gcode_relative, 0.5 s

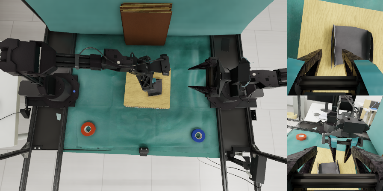R -1 -182 289, -1 100 -1, 99 1 15, 62. L 42 -42 144, 5 -43 -90, -99 -11 0, 36. Camera -162 16 794, 17 -2 -98, 0 -100 2

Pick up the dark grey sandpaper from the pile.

T2 G91 G1 X0.0 Y-11.4 Z-34.3 A0.0 B0.0 C-0.9 S33.2
